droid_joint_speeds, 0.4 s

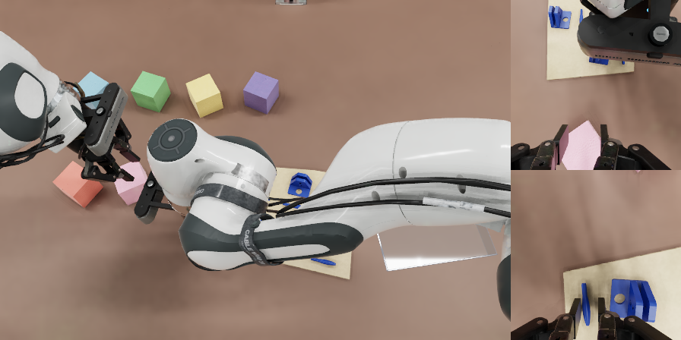R joints 55 58 15 -68 -17 125 -4, 313 163 21, 0 0 -100, 98 -22 0, 19. L joints 98 0 -121 -149 -42 149 111, 396 316 121, -5 -37 -93, -99 13 0, 36. Camera 2 13 876, 46 7 -88, 5 -100 -5

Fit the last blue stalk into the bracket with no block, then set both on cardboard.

[0.00, -0.24, 0.04, -0.10, 0.04, -0.14, 0.02, 0.77, 0.00, 0.00, 0.00, 0.00, 0.00, 0.00, 0.00, 0.59]
